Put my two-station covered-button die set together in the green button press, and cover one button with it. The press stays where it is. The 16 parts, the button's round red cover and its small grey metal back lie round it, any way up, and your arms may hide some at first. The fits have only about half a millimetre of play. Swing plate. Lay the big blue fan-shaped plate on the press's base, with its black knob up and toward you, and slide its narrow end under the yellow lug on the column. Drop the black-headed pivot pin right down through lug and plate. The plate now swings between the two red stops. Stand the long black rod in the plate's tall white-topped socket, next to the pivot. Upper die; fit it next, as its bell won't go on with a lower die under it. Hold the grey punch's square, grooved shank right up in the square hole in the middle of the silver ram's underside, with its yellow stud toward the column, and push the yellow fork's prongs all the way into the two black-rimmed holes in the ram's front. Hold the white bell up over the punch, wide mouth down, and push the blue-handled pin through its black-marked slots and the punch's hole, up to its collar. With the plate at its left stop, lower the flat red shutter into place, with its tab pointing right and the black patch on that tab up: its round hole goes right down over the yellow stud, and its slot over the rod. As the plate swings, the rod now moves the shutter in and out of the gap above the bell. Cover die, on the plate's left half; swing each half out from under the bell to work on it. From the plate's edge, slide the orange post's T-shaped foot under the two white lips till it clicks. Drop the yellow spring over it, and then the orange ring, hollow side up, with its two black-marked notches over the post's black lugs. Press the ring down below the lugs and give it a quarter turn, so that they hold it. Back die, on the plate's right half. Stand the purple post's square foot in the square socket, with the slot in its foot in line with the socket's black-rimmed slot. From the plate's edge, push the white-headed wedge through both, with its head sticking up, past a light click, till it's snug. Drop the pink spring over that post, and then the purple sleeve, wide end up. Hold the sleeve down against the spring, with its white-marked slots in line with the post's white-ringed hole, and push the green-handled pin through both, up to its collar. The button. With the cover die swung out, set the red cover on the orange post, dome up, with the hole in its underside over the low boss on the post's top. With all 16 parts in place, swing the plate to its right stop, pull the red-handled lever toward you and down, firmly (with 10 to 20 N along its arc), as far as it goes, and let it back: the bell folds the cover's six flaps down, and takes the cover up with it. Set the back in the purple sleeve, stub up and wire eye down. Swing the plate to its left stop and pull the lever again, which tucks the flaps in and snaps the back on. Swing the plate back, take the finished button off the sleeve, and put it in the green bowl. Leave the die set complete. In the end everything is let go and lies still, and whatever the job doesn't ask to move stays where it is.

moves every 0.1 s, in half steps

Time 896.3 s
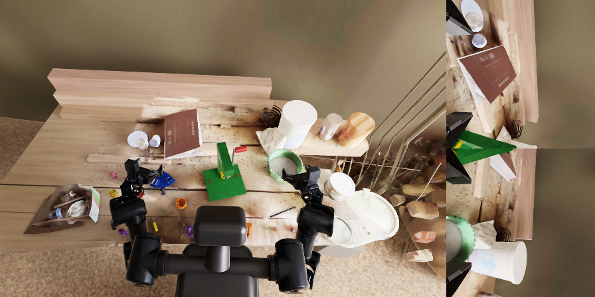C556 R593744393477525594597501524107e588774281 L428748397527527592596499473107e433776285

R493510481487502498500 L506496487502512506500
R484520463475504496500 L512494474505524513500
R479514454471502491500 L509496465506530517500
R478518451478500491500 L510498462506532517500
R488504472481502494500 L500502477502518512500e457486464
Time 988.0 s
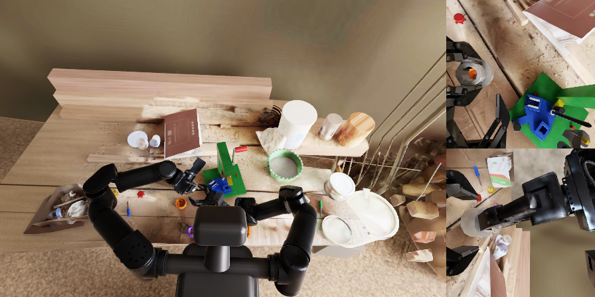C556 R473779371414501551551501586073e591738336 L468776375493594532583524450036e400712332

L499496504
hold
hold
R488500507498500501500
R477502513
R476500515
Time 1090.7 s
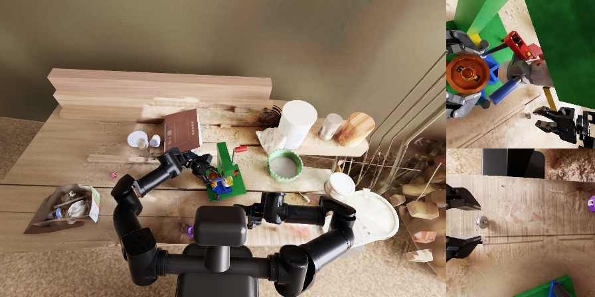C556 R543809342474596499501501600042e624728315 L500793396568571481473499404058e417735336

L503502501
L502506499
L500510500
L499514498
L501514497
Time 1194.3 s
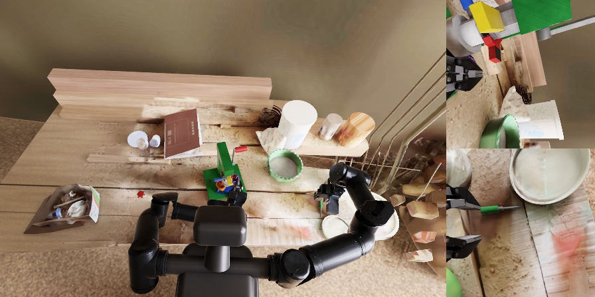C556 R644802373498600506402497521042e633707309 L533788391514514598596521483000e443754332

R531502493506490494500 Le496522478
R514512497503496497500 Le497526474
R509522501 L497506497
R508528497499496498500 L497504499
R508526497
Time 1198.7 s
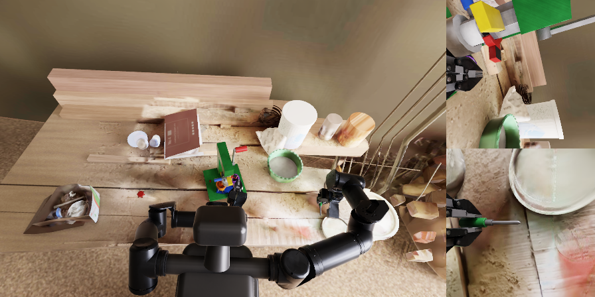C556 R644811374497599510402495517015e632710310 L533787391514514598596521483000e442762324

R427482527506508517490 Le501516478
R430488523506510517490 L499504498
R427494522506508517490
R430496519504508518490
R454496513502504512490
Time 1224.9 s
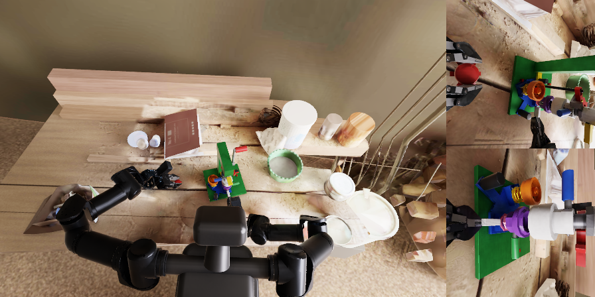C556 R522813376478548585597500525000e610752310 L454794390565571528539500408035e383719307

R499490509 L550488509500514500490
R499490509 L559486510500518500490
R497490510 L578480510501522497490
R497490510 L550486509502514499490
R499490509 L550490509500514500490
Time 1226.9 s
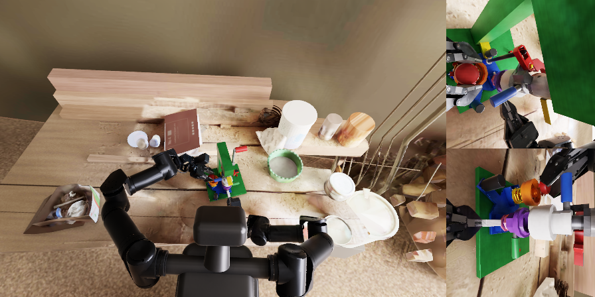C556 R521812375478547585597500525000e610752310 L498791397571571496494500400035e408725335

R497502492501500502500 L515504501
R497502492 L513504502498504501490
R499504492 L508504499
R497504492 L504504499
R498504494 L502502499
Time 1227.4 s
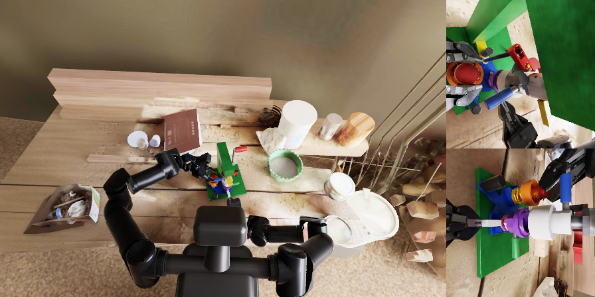C556 R521812374478547586597500524000e610752310 L500791397571571494492500400035e410726337

R498504494
R498504494
R498504494
R498504494
R497502497
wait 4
L502502499
L504504499501500502490
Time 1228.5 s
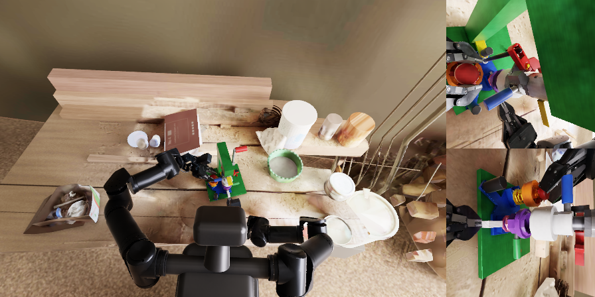C556 R521812374478547586597501524000e610752310 L500792397570571494492500400035e411726337

L503508497
L501512497
L500514500
L500516500
L500510500
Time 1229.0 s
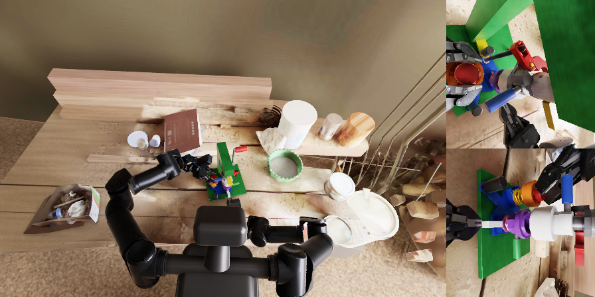C556 R521812374478547586597501524000e610752310 L501794397570571494492500400035e411727337

L500504500
hold
hold
R501500504501498497500 L500502500502500499515
R502500510501496497500 L500502500502500499515
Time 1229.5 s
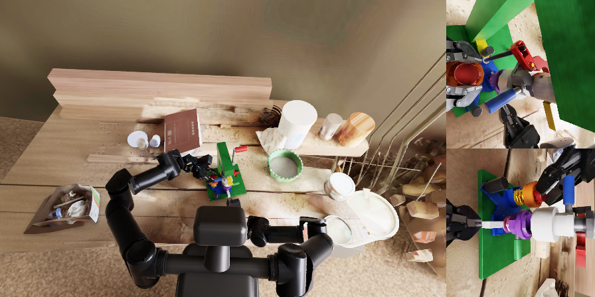C556 R521813374477547585597500526000e610752310 L501794397570571494492500400041e411727337

R503496514 L485488499500500500512
R505494515 L475474501
R504494511 L474470505
R504494511 L481474505
R504494511 L484478502
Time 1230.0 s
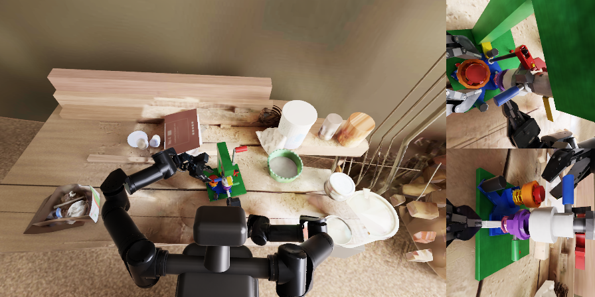C556 R521813375477547585596500527000e610752310 L496790397570571494491500400049e408725336

R503494509 L484480504
R503494509 L488484502
R503494509 L490486502
R502494510 L492486501
R501494508 L492486503
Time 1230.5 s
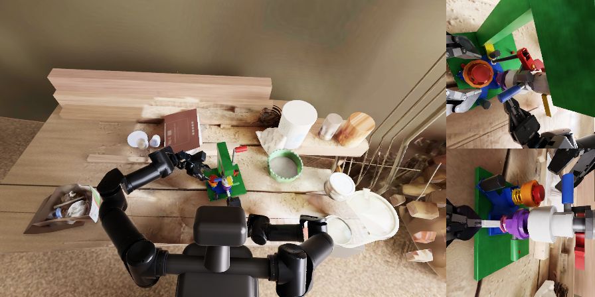C556 R521813375477547585596500527000e610752310 L493787397570571494491500400049e406723335

R502492512503500501500 L494490502
R502490516 L498494501
R504490516
R503490514
R503490514
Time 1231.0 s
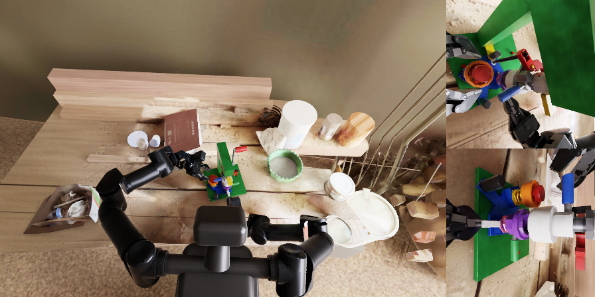C556 R521813376476547585596500527000e610751310 L493786397570571494492500400049e406723335

R503490514
R503490514
R503490514
R503490514
R503490514
R497488486503500501536
R493486458503498501536
R454468461503488501529
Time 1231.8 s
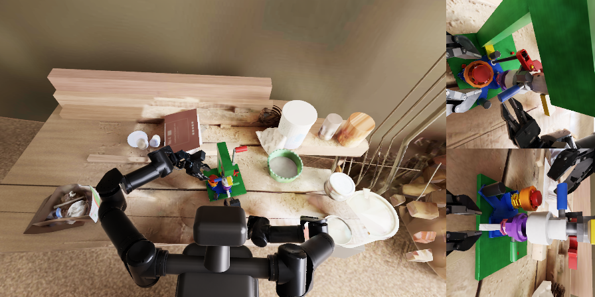C556 R519811371474546585596499529030e610752310 L493786397570571494492500400049e406723334

R419454481503480501511
R411452519506482504500
R427472539506486504500
R461488533504494501500
R486502537
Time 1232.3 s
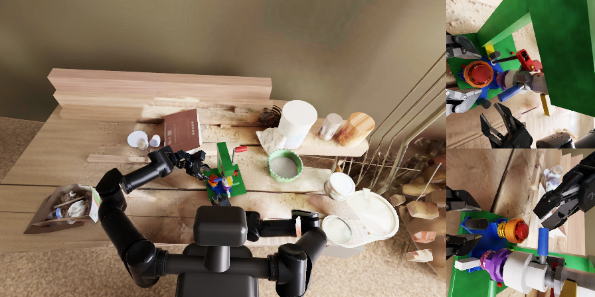C556 R503805374464544582591500540036e604752316 L493786397570571494492500400049e406723334

R497516546500498500500
R530510536500492500500
R557496516503488501500
R579496507502488499500
R583498511501486497500
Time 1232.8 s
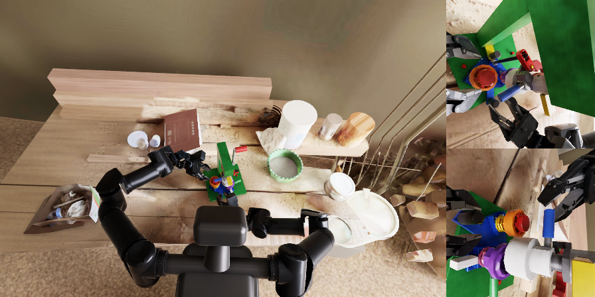C556 R513807378453544576585502552037e613746314 L493786397570571494492500400049e406723334

R583496519503486497500
R582496526503486497500
R578496533504486499500
R572496540504488499500
R552496532503494497500e519470500
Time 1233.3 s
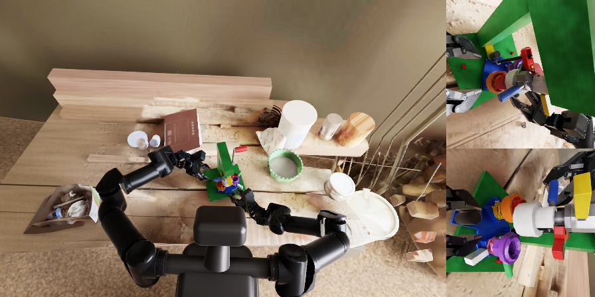C556 R528808382444544570578501562037e622738310 L493786397570571494492500400049e406723334

R541494530501496497500e512476504
R534494528502492499500
R537496531504496499500
R526496525
R518494521502498499500
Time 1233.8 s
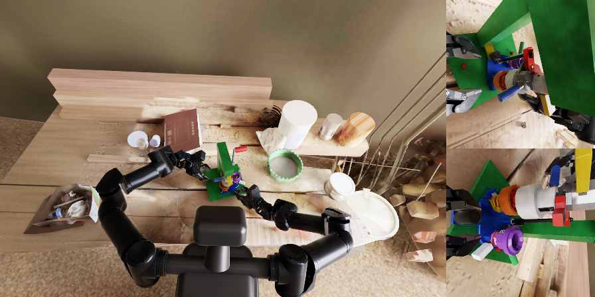C556 R533808386440544567575501567037e624734310 L493786397570571494492500400049e406723334

R518494521
R521492522502498499500
R518492519
R513492519
R512494517
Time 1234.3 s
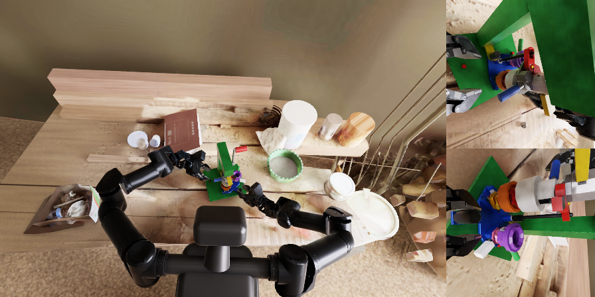C556 R536808389439544565573501568037e625733310 L493786397570571494492500400049e406723334

R514492516504502499500
R514492516
R512492515
R509492512
R508492510
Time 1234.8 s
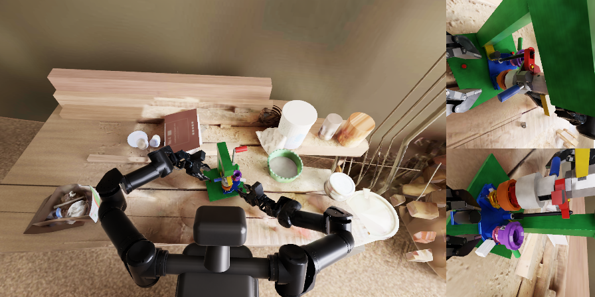C556 R537808389439544566573500568037e625733309 L493786397570571494492500400049e406723334

R508492510
R506492511
R506492511
R508492510
R508492510
R506492511
R506492511
R508492510
R508492510
R506492511
R506492511
R508492510
R508492510
R506492511
R506492511
R508492510
R508492510
R506492511
R506492511
R508492510
R508492510
R506492511
R517482483
R527472458502500499500
R524480460
R513462478504492494500
R509436488509486490500
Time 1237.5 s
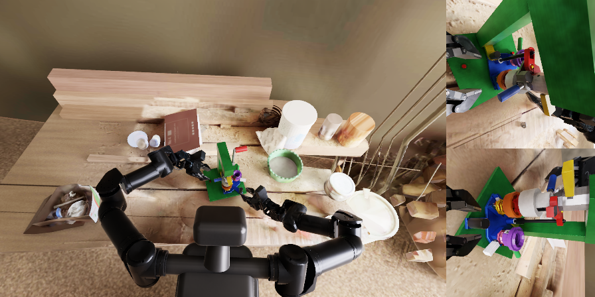C556 R541800381437545563569495572037e631726303 L493786397570571494492500400049e405723334

R512420498511486490500
R508418505513484489500 L504514475499498496500
R503414509517480488500 L508526452499496492500
R502414512517480488500 L511538436498498490500
R502416512517482488500 L516538433498498488500
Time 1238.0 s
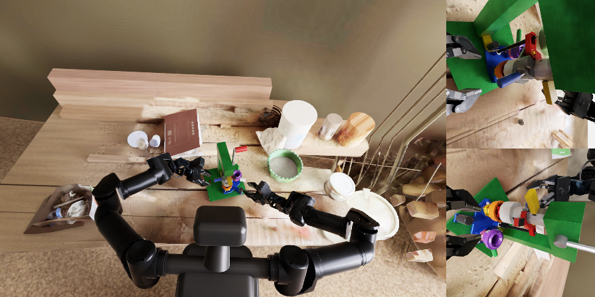C556 R542785381432546557556482581037e635717299 L495790389574567497494502400049e402725330

R500416511517484489500 L522536430496498489500
R500416511516482490500 L523536428497498491500
R501442508512488491500 L516526450498498494500
R502440512512490491500 L520524450498498494500
R499434504513484489500 L531522446499498492500
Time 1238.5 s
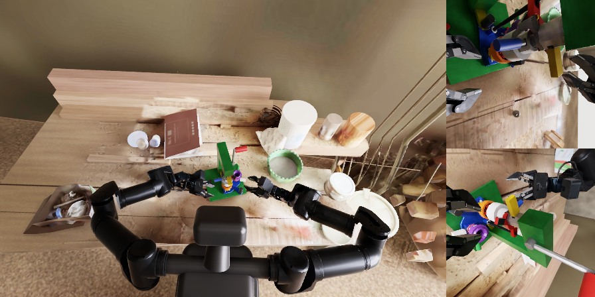C556 R542770382429548552542470586037e637711296 L500796376579561498497502400049e398729324

R500418511517482489500 L539528431497500491500
R501442508512488493500 L525522451
R501442508512488491500 L528518454497500497500
R501434504513484489500 L538518452501498496500
R499418509517482488500 L547522436498498494500
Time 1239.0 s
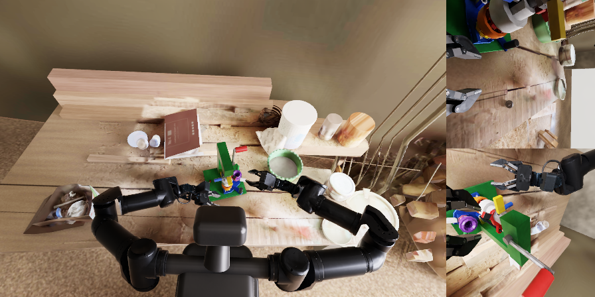C556 R542754382426550545525458587037e638707295 L510801363582557500499501400049e399734322

R501442508512490491500 L534516452
R501440508512490493500 L534514454499500496500e508508504
R501434504511484490500 L542514451501500496500e512512504
R501420508515482488500 L551518435498502494500
R500440511514488493500 L535514455
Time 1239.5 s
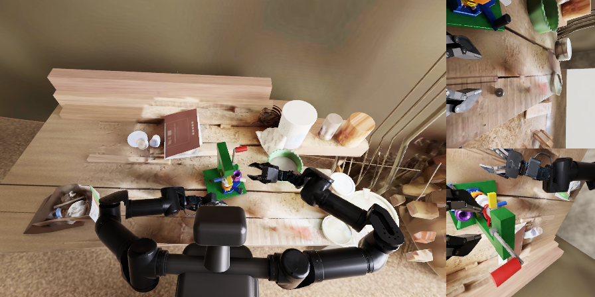C556 R542742383425552540512450586037e638704295 L518804353584554500500501400049e401738322

R498446518514488493500 L535516455497500497500
R497444520513484489500 L543518455501498496500
R495430527515482488500 L554520438498500494500
R495450521511488494500e493480522 L535516455
R492458537512488493500e488478536 L537520474
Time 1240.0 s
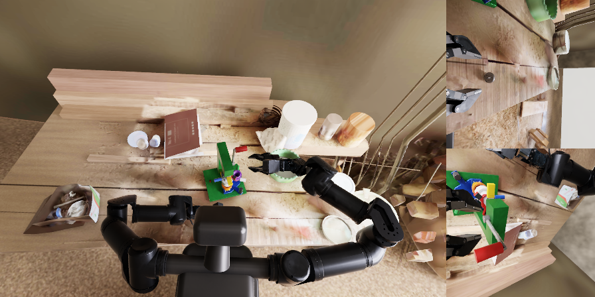C556 R541731387424555535496443582037e636701301 L528807343586551501501500400049e406744322

R491460552515484488500 L548528487
R488452560517482488500 L555530482499500498500
R475476554511486490500 L531520487
R466492546509490495500 L510510492
R464502534505492496500
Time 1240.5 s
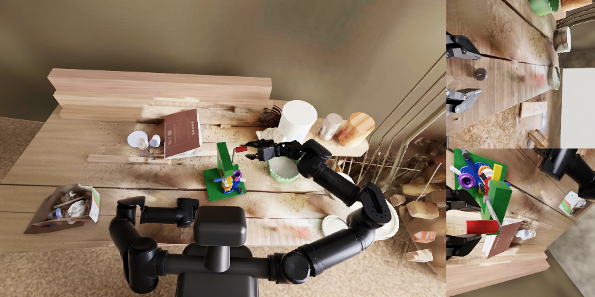C556 R536726399425558532482436575037e630698314 L535812341586551501501500400049e412748323

R478504521503496497500
R481508511
R482512509
R481514507
R485512505
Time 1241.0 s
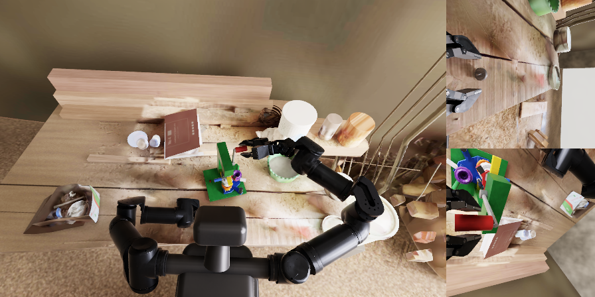C556 R531728402425559531480436574037e627699319 L536812341586551501501500400049e412748323

R489510506
R491508505
R491508505
R491508505
R491508505
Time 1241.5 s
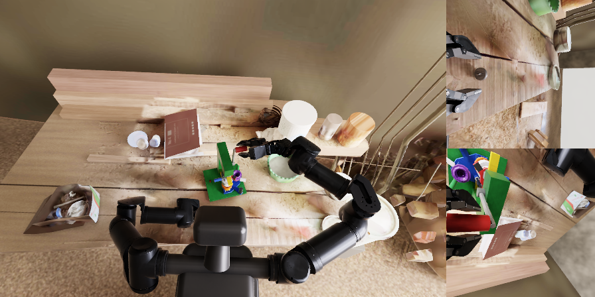C556 R529730403425559531480436574037e626699320 L536812341586551501501500400049e412748323

R494504502
hold
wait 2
R507504478512498504500 L513506500500496500500
R514510457522498507500 L525514499500492500500
R520518448524500508500 L528516496500494500500
